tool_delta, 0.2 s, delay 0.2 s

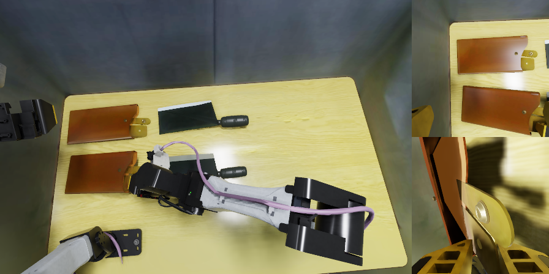R -193 638 48, -77 64 8, 63 77 -9, 18. L -355 398 157, -4 89 46, 100 0 10, 91. Camera 697, 0 96 28, 100 0 0

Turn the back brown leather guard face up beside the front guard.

R506510511504502500511 L500500500500500500501
